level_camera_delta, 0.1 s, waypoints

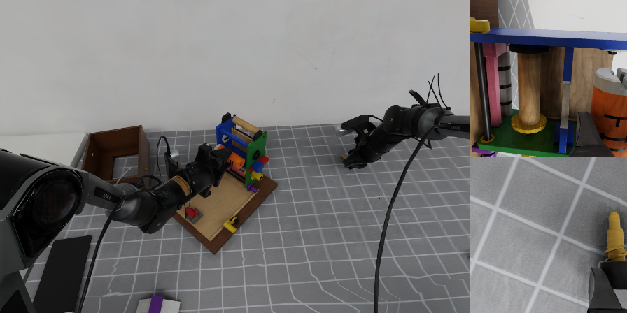R 316 575 471, -9 96 28, 90 -4 43, 21. L -37 465 406, 65 18 74, 11 -98 14, 28. Camera 597, -2 75 66, 100 3 0

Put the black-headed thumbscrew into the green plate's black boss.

R473464481508494494479 L500500500500500500472
